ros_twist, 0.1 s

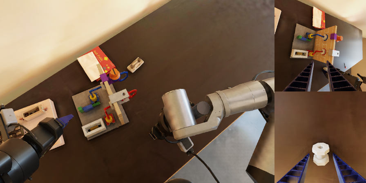R 281 -164 19, 1 0 -100, -27 96 0, 58. L 381 114 252, 52 -49 -70, 17 -74 65, 33. Camera 191 -20 810, 32 -14 -94, -39 -92 0

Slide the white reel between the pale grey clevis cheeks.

right_twist: {linear: {x: 0.003, y: -0.004, z: -0.009}, angular: {x: 0.00, y: 0.04, z: -0.02}}
right_gripper: {position: 0.015}
left_twist: {linear: {x: 0.000, y: 0.000, z: 0.000}, angular: {x: 0.00, y: 0.00, z: 0.00}}
left_gripper: {position: 0.034}
